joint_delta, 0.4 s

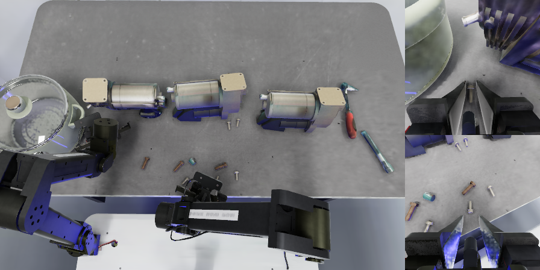R joints 81 111 65 -58 39 110, 151 -44 41, 57 -28 -77, -42 -91 2, 28. L joints -11 96 27 22 -29 -27, 349 312 12, 66 35 -67, 45 -89 -2, 21. Camera 9 -13 861, 35 0 -94, 0 -100 0

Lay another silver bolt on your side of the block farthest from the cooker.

R499500502495507508501 L500498498513499503499
